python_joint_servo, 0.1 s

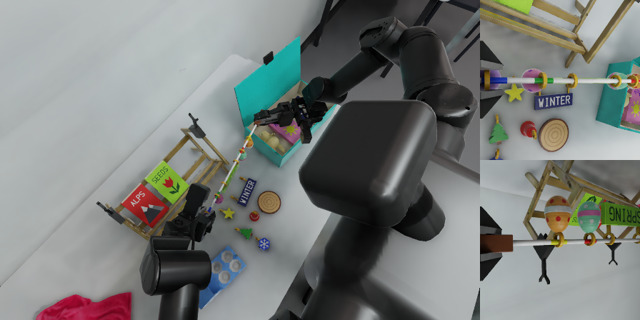R joints 109 -113 -46 -87 26 -7 -64, 401 -283 197, 68 74 0, 0 0 100, 18. L joints -18 50 -41 -133 11 60 -47, 334 96 198, 9 -57 -82, -98 -17 1, 21. Camera 135 202 989, 26 -35 -90, -81 -58 0
right.servo_j([1.902, -1.981, -0.795, -1.514, 0.451, -0.128, -1.113])
right.gripper.move(0.018)
left.servo_j([-0.307, 0.881, -0.716, -2.327, 0.192, 1.052, -0.813])
left.gripper.move(0.021)

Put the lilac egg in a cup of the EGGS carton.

right.gripper.move(0.000)
left.servo_j([-0.235, 0.970, -0.640, -2.337, 0.232, 0.972, -0.815])
left.gripper.move(0.019)
